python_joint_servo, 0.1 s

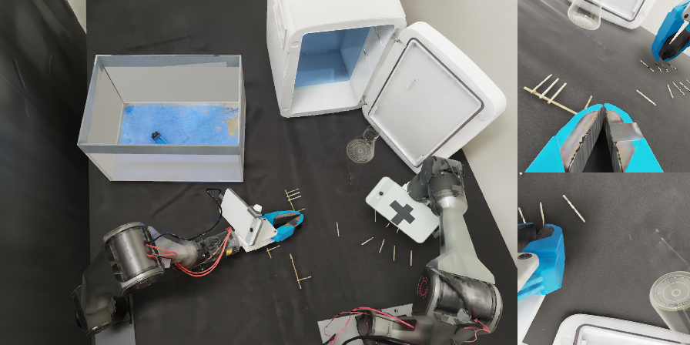R joints -29 94 -64 0 67 -12, 284 -395 26, -2 0 -100, 66 75 -1, 12. L joints 15 119 -36 1 -56 111, 261 -132 19, 47 -80 -38, -69 -60 40, 0. Camera 20 -30 968, 36 1 -93, 7 -100 1
right.servo_j([-0.501, 1.639, -1.120, 0.004, 1.167, -0.213])
right.gripper.move(0.012)
left.servo_j([0.253, 2.077, -0.620, 0.024, -0.986, 1.929])
left.gripper.move(0.000)

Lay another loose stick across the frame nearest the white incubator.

right.servo_j([-0.509, 1.641, -1.092, 0.003, 1.124, -0.225])
right.gripper.move(0.013)
